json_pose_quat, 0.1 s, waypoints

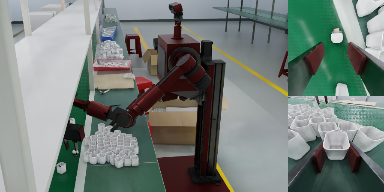R 437 71 25, 72 52 -47, 59 -81 0, 33. L 641 319 51, -10 -24 -97, -92 40 -1, 44. Base. Camera 456 1819 868, -12 -93 -34, -99 13 0
{"right": {"position": [0.437, 0.071, 0.025], "rotation": [0.159, -0.814, -0.265, -0.491], "gripper": 0.033}, "left": {"position": [0.641, 0.319, 0.051], "rotation": [0.108, 0.542, -0.830, 0.074], "gripper": 0.044}, "base": [0.000, 0.000, 0.000]}

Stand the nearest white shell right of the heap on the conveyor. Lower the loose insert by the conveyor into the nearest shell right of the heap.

{"right": {"rotation": [0.160, -0.815, -0.266, -0.490], "gripper": 0.000}, "left": {"position": [0.640, 0.319, 0.049], "rotation": [0.109, 0.542, -0.830, 0.072]}, "base": [0.000, 0.000, -0.001]}
